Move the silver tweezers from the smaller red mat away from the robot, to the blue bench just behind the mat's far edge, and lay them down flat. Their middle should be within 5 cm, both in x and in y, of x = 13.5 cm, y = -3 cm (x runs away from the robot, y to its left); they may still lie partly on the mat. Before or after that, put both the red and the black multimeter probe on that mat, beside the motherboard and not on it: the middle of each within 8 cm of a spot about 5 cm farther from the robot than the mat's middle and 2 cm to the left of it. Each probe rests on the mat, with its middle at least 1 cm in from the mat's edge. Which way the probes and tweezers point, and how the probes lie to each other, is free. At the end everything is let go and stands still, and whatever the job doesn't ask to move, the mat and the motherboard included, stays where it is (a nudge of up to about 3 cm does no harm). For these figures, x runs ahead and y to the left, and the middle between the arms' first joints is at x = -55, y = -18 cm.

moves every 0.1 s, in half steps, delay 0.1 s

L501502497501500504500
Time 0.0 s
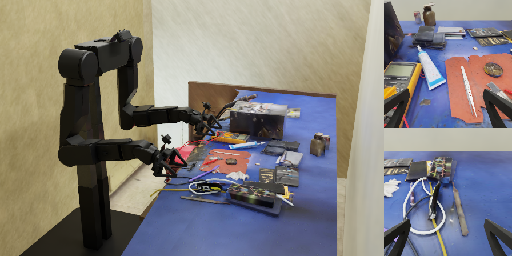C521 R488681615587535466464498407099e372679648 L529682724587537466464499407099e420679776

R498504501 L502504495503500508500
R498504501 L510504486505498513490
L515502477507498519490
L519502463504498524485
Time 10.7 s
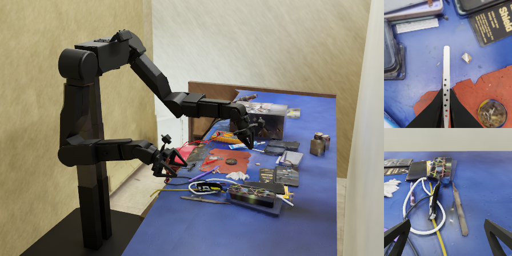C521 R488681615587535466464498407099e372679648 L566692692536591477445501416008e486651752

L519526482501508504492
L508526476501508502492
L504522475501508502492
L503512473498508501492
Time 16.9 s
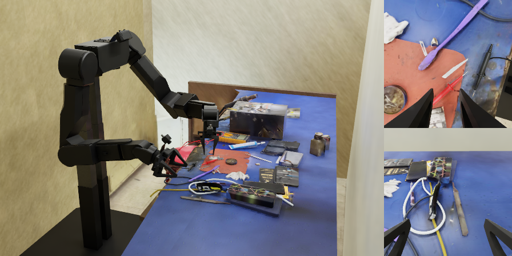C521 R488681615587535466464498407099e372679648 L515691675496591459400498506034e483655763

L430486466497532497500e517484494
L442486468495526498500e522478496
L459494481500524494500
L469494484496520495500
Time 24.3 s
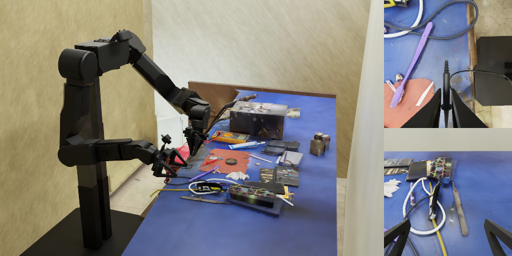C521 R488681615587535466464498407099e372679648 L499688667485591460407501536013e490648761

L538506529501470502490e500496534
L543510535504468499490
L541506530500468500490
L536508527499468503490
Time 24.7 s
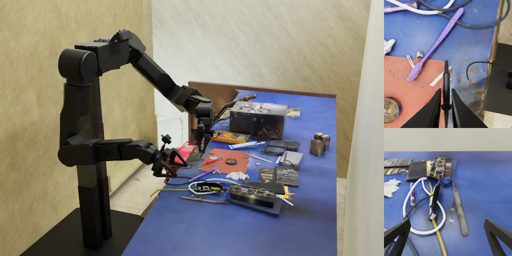C521 R488681615587535466464498407099e372679648 L510688672495591458401501513013e490647767

L540512532501468502490
L542510534501466502490e493502526
L542508534501466502490e494500524
L541510536502468499490
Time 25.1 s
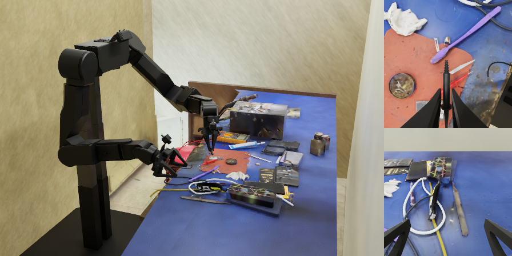C521 R488681615587535466464498407099e372679648 L520688679506590458401500487013e488648771

L541510530500466500490
L538512529501468502490
L540516532501468502490
L545520535501466502490
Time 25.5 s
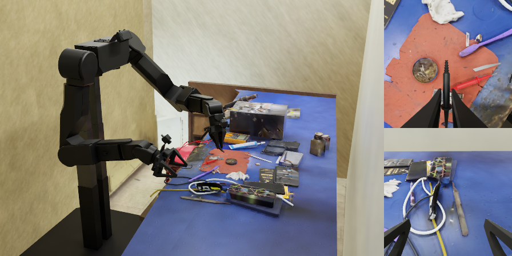C521 R488681615587535466464498407099e372679648 L530687684517590460407501463013e487649774

L538538535503466503490
L535552532504470505490e496506499
L516548520503482508490e497504497
L507546514506490504490
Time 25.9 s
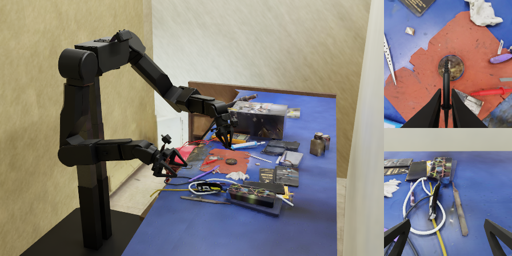C521 R488681615587535466464498407099e372679648 L539690690526589463417501444013e486650775

L509544512503490503490
L504546511504490505490
L502546510504492505490
L495538504503496503490
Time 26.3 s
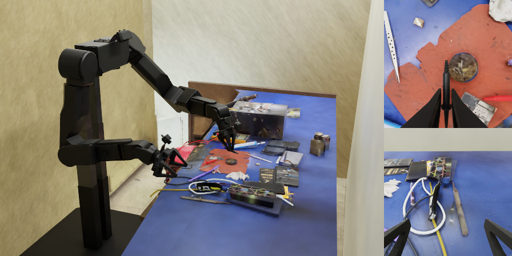C521 R488681615587535466464498407099e372679648 L542694692528590466421501438013e486650775

L492534501
L490534495501498504490
L490538497502496506490
L488538496502498506490
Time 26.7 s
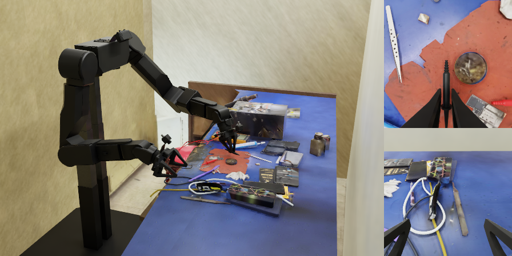C521 R488681615587535466464498407099e372679648 L544697694529590467423502437013e486651775

L488534496
L486532497
L486528497
L485526495
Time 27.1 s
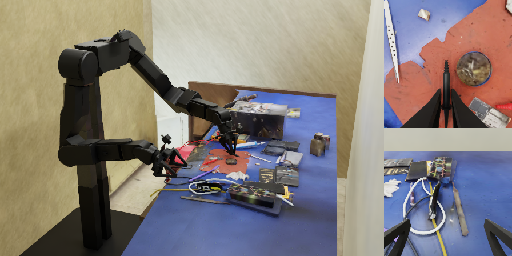C521 R488681615587535466464498407099e372679648 L544699694529590467424501436013e485651774

L485522495
L485522493
L486522492
L485522493
L485522495
L487520494
L486522492
L487522494
L487520494
L487520494
L485520495
L485530495
L483538495505500507490
L482538498505500507490
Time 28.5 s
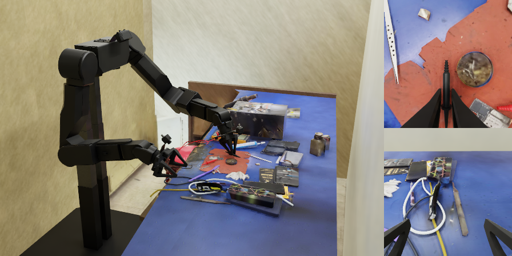C521 R488681615587535466464498407099e372679648 L544700694529590467424501435013e485651774

L483530494502502506490
L488516496
L493506498501500502490
L494504496500500500523
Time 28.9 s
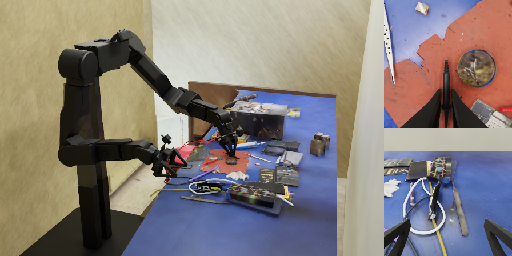C521 R488681615587535466464498407099e372679648 L544701694528590468424501435013e485651774

L492508496500502500523
L492508495501502502518
L492508495
L491508493
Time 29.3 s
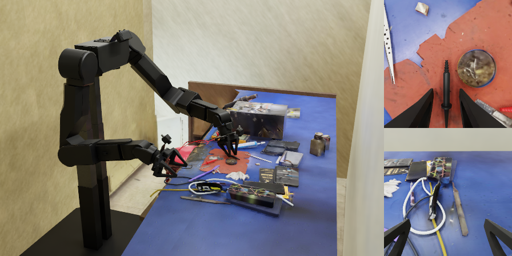C521 R488681615587535466464498407099e372679648 L544701694528590468424501435034e485651774

L490510495
L490510495
L492502495
L491492493
L490472491
L491454488497504499500
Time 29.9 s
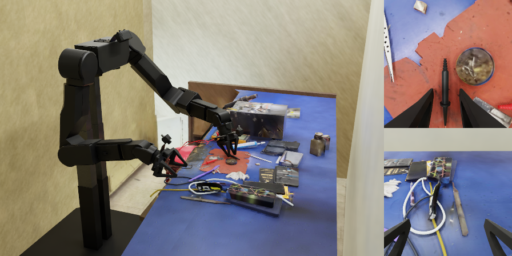C521 R488681615587535466464498407099e372679648 L543700694527591469424501436034e485651774

L493448488497512497500
L493452492499518498500
L487472494499526498500
L481488490499534498500
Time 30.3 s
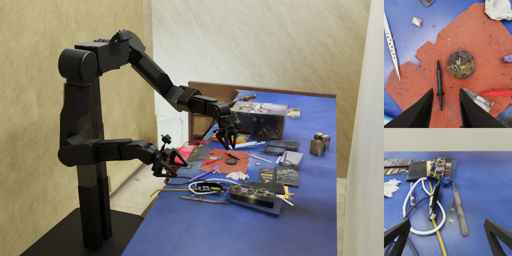C521 R488681615587535466464498407099e372679648 L541691692524591465418500443034e487649775

L478502491502536499500
L479506490502534499500
L481510494504534501500
L482516498505534502500
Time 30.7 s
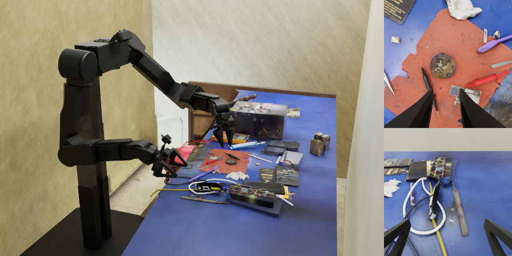C521 R488681615587535466464498407099e372679648 L535688688514590458405501468034e490645777

L485516499505532502500
L485514499504532501500
L482514498504532501500
L482514498505532502500
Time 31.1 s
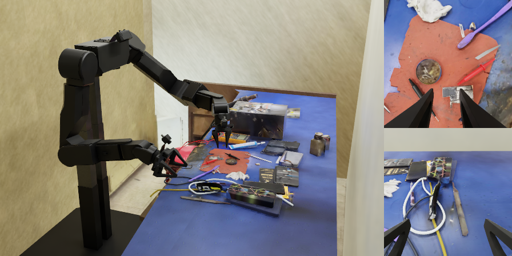C521 R488681615587535466464498407099e372679648 L531688686503590456400501495034e493641776

L484514497505534502500
L485512493505534502500
L482512492505532502500
L477512483503534501500
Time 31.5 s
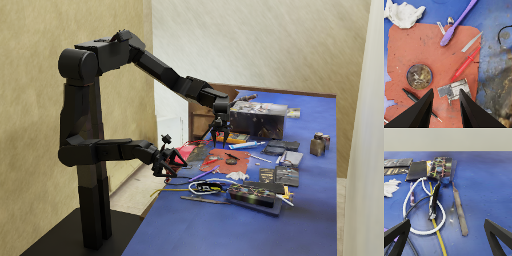C521 R488681615587535466464498407099e372679648 L527688687492591458402501521034e497635773

L473512478503536501500
L476510481503534503500
L479514482503534501500
L479520484503534501500
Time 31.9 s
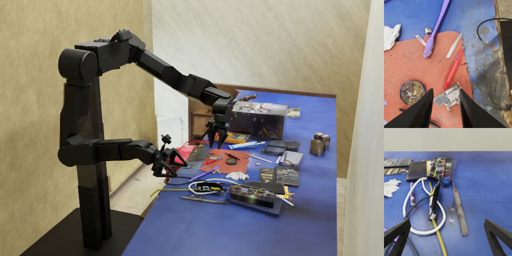C521 R488681615587535466464498407099e372679648 L523688684482591462411502546034e500632767

L475528484503532503500
L479530482503528503500
L479526484502520506500
L484520485501514504500e514470467
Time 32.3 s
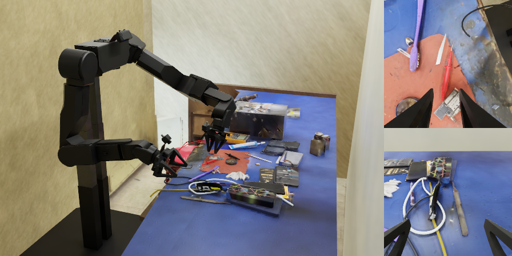C521 R488681615587535466464498407099e372679648 L519692682474591467424502565034e502629759

L488520491504514501500e518462472
L498522505509514497500
L491522499503510501500
L487522494503510501500
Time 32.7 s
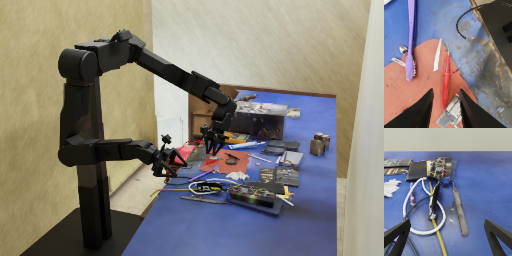C521 R488681615587535466464498407099e372679648 L518694681471591470431502572034e504624755

L486518492504510501500e507476472
L490514489503510501500e510470469
L497512499506506498500
L497512499
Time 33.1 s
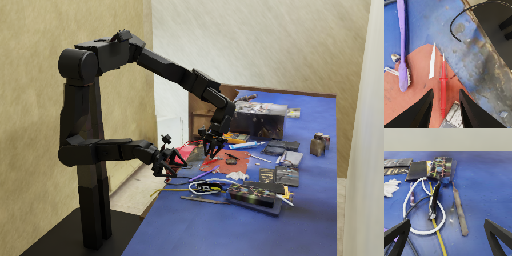C521 R488681615587535466464498407099e372679648 L516696680468590472436501576034e505621752

L495510498
L495510498
L495510498
L495510498
L495510498
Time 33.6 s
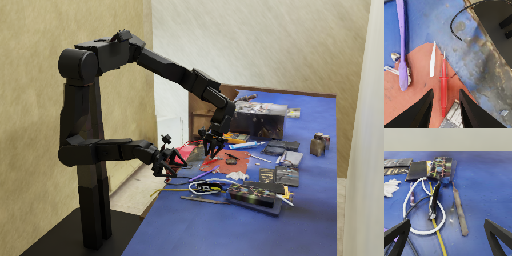C521 R488681615587535466464498407099e372679648 L516696680469591472436501576034e505620751

L495506498
L496504499
L497504499
L496504499
L496504499
L496504499
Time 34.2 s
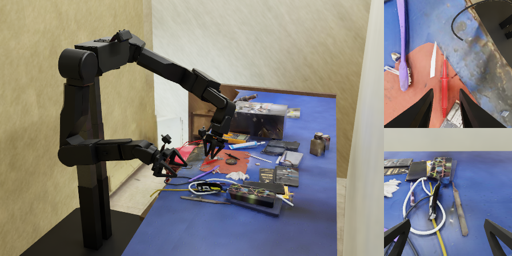C521 R488681615587535466464498407099e372679648 L516697680469591472435501576034e505620751

L496504499
L496504499
L496504499
L496504499
L496504499
L497504499
L497506499
L502508499
L504510499502502499500e504482482
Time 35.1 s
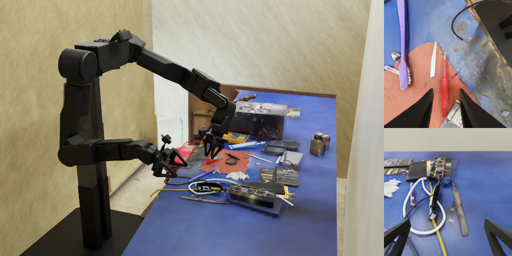C521 R488681615587535466464498407099e372679648 L516697680468591472435501576034e505620751

L502518499e504480477
L507516502
L504520501
L502524499
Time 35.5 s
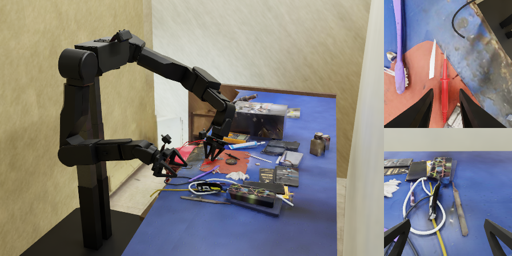C521 R488681615587535466464498407099e372679648 L517700680468591472436501577034e506618748

L500518500
L498514501
L499510503503502501465
L498508501501502502465
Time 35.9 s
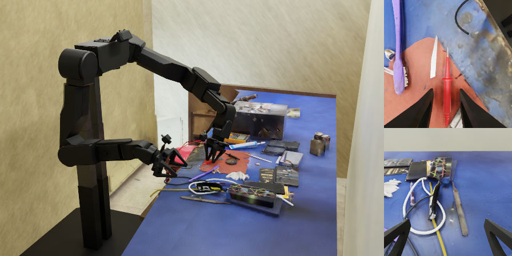C521 R488681615587535466464498407099e372679648 L517702679468591473436501577027e506618746

L498506501502500499481
L498506501502500499487
L497504499500502500487
L498504501500502500487
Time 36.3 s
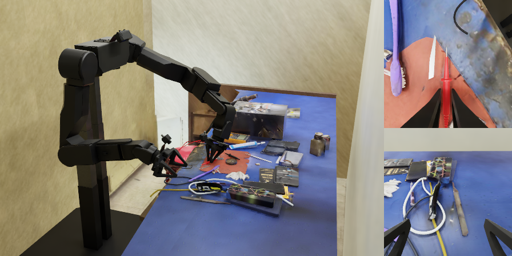C521 R488681615587535466464498407099e372679648 L517702680467591473436500577013e505618746

L498492501
L498480501
L500452500
L498426494
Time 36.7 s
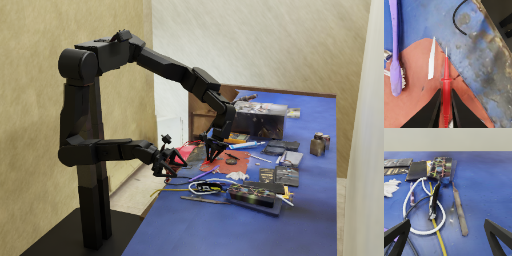C521 R488681615587535466464498407099e372679648 L516700679467591474436499577013e506617746

L508432499e515458524
L508452504e512460515
L504482511504502494490
L497498510
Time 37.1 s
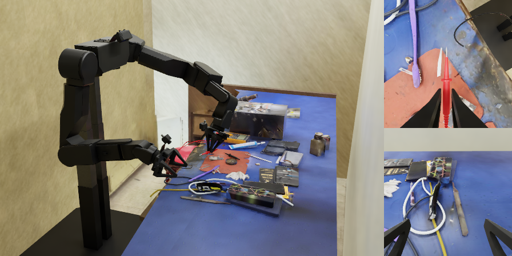C521 R488681615587535466464498407099e372679648 L517689678468590472436500577013e508612749

L496502508
L498504507
L498504507
L498504507
L498504507
L499504509
L500502506
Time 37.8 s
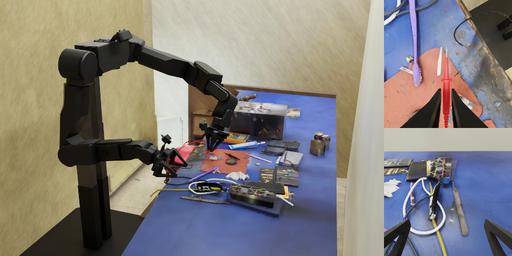C521 R488681615587535466464498407099e372679648 L517688678468591473436501577013e508611749

L499502504
hold
hold
L502500506500498500490
L505500507500492500490
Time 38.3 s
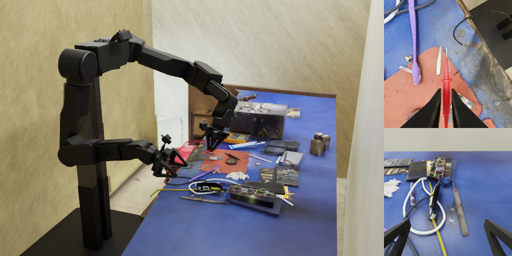C521 R488681615587535466464498407099e372679648 L517688679468591473436501577013e508611750

L513500512501482502490
L520504518499474503490e502504533
L526506525498466501490
L530508536504464499490
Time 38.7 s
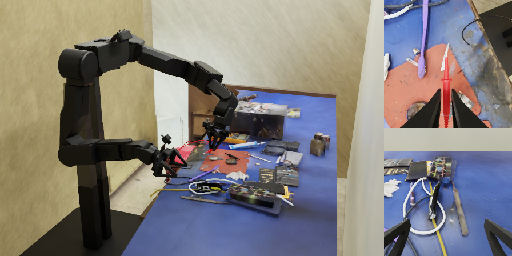C521 R488681615587535466464498407099e372679648 L521687680473590467425501566013e508612755

L524508532501464502490
L520506525499464503490
L521502522499464503490
L522500524498466501490
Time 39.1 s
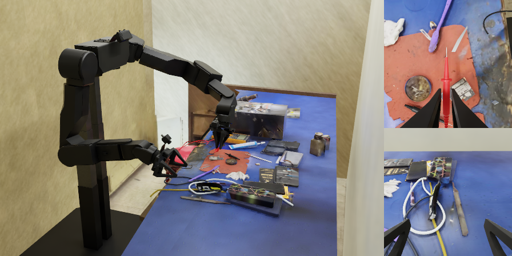C521 R488681615587535466464498407099e372679648 L528689686483591462409501541013e507614765

L522500524498466501490
L519500523499466503490
L520500520499464503490
L520500520496464501490
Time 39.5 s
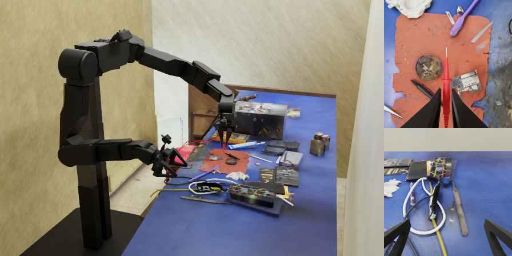C521 R488681615587535466464498407099e372679648 L534689691495591459401501515013e506616773

L520500520496466501490
L521500522499464503490
L522504520498464501490e482530528
L520510518496466501490e481534524
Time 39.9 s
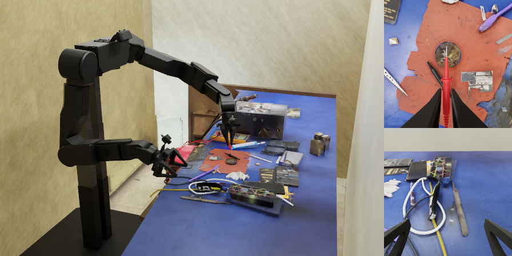C521 R488681615587535466464498407099e372679648 L541689696507591459401501486013e503619779

L518528519497464503490
L521534522499466503490
L511522513498480501490
L508522510500486500490
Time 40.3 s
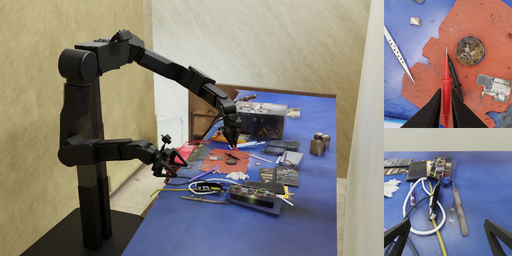C521 R488681615587535466464498407099e372679648 L545693700516591461407501463013e500624782

L512524509500486500490
L509528507499486503490
L508526510499488503490
L507524506501490502490
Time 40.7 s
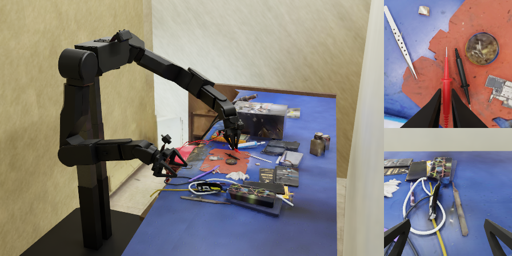C521 R488681615587535466464498407099e372679648 L547697702520591463411501455013e499626782

L504520499501494502490
L503520497498496501490
L501522496498496501490
L499522498
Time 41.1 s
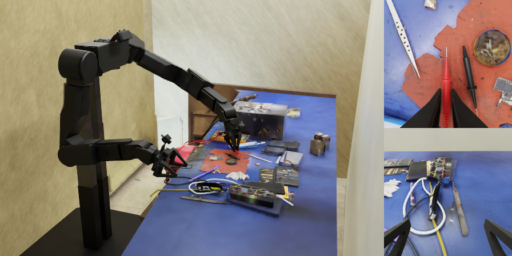C521 R488681615587535466464498407099e372679648 L548700703522590463413501451013e499628782

L500518494
L500510494
L497508492
L498508494
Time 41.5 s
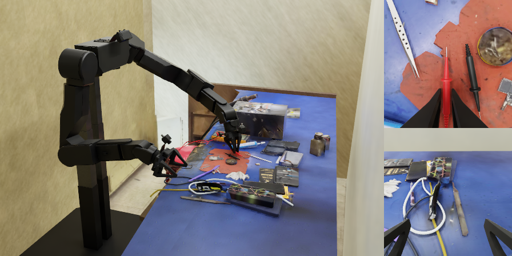C521 R488681615587535466464498407099e372679648 L549701703522590464413501450013e499629782

L498508494
L498508494
L498508494
L498508494
L496506495
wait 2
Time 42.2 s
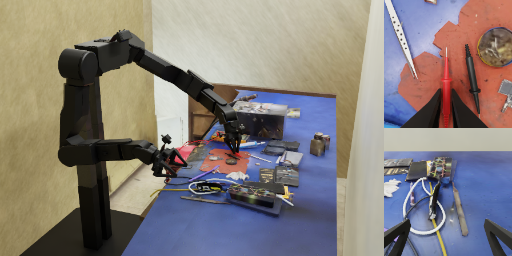C521 R488681615587535466464498407099e372679648 L549702703522591464413501450013e499629781

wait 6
L499502498501500502523
L499502498501500502523
L500500500500500500518
L504496505
L505496509
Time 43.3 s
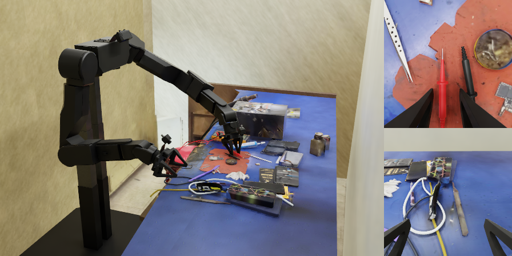C521 R488681615587535466464498407099e372679648 L548703702521591463413500450034e499630780

L505494509
L505494509
L505486509
L505478509
L505454509
L503430503
L493410511
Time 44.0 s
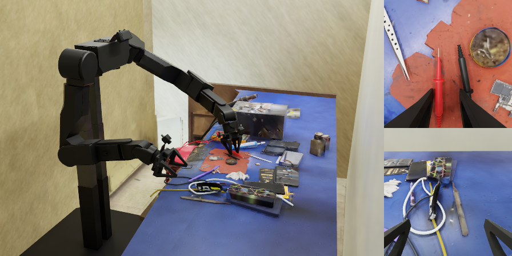C521 R488681615587535466464498407099e372679648 L546701702519591465413499451034e498629781

L487396517498500494500
L472402517496502495500
L462414514493504494500
L468436512496504495500
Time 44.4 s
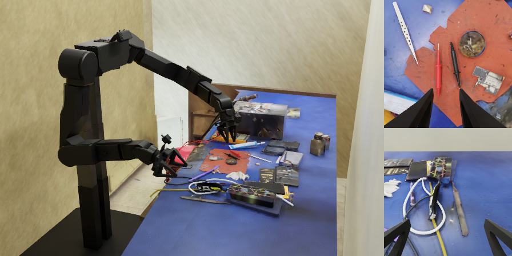C521 R488681615587535466464498407099e372679648 L542687704520591465414500449034e498625789

L477454513e488494532
L492470507e492498518
L498482507
L502492512
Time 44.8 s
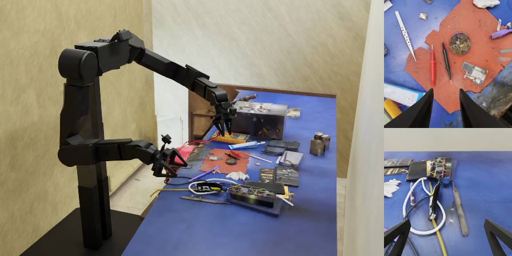C521 R488681615587535466464498407099e372679648 L538680704521591463413500451034e496624793

L502492512
L502492512
L504490511
L504490511
L504492511
L503492509
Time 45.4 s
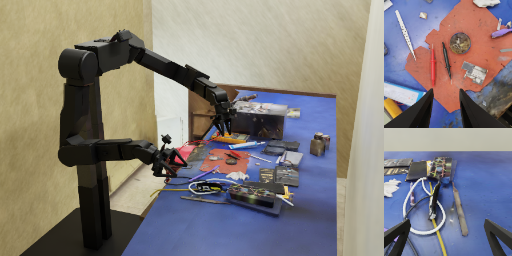C521 R488681615587535466464498407099e372679648 L537680705521591463413500451034e496624793

L503492509
L503492509
L503492509
L504494505
L503494501
L502494499
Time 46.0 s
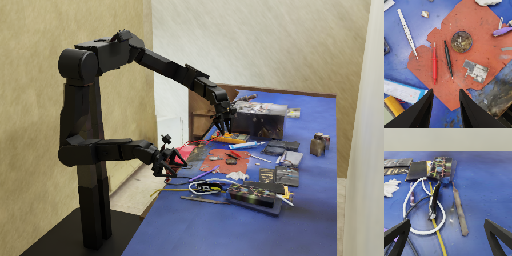C521 R488681615587535466464498407099e372679648 L538680706521591463413500450034e496624794

L502494499
L502496499
L502496499
hold
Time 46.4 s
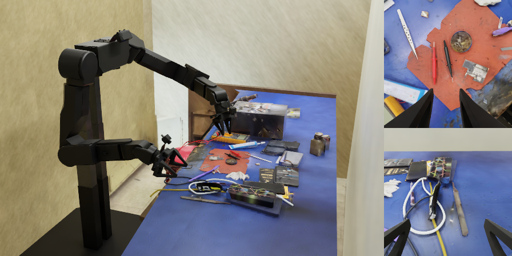C521 R488681615587535466464498407099e372679648 L537680706521591463413500450034e496624794

L502496499
hold
hold
hold
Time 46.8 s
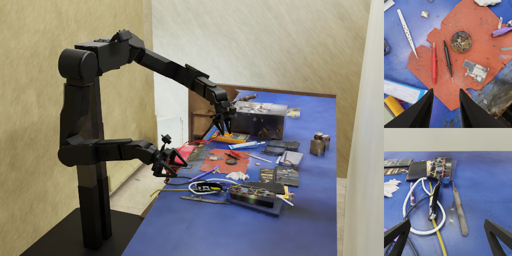C521 R488681615587535466464498407099e372679648 L537680706521591463413500450034e496624794

hold
hold
hold
hold
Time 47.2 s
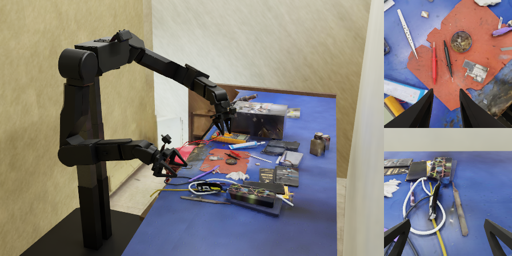C521 R488681615587535466464498407099e372679648 L537679706521591463413500450034e496624794

done
